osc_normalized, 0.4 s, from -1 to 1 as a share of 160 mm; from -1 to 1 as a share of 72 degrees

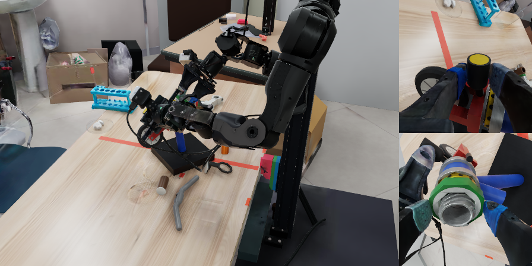R 323 15 203, 49 57 -66, -18 -67 -72, 52. L 402 86 175, 69 -59 -42, -31 -77 56, 22. Camera -55 1004 776, 27 -79 -55, -95 -32 0

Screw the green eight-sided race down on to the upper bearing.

[0.001, 0.006, -0.017, -0.008, -0.007, 0.009, 0.77, 0.000, 0.007, -0.006, 0.001, 0.000, -0.006, 1.00]
